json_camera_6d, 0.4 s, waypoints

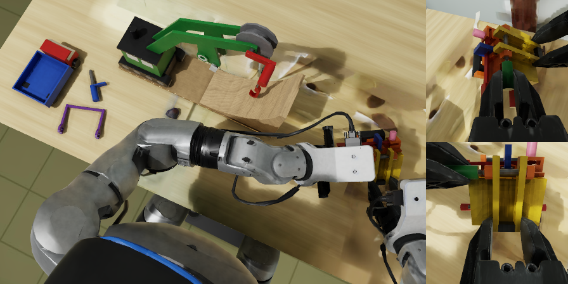R 297 71 590, 0 -67 74, 99 -9 -9, 28. L 246 30 572, 90 -5 44, 9 99 -8, 10. Camera 712, 0 -21 -98
{"right": {"position": [0.297, 0.071, 0.590], "rotation": [-0.128, -0.739, -0.662, 0.992, -0.094, -0.087], "gripper": 0.028}, "left": {"position": [0.246, 0.030, 0.572], "rotation": [0.429, -0.112, -0.896, 0.092, 0.993, -0.080], "gripper": 0.010}}

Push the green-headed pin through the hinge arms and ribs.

{"right": {"position": [0.286, 0.070, 0.591], "rotation": [-0.122, -0.733, -0.669, 0.992, -0.120, -0.049], "gripper": 0.017}, "left": {"position": [0.244, 0.028, 0.566], "rotation": [0.415, -0.119, -0.902, 0.113, 0.990, -0.078], "gripper": 0.000}}
